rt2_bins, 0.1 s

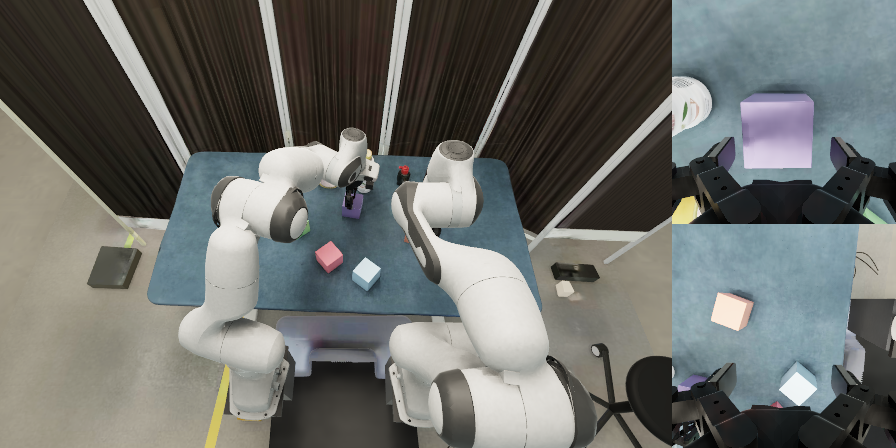R 336 -240 320, 3 -1 -100, -100 -3 -3, 85. L 588 -31 93, -1 -1 -100, -98 19 0, 85. Camera -195 -17 1216, 51 3 -86, 4 -100 -2

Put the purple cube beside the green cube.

0 128 128 128 128 128 128 0 128 128 128 128 128 128 0
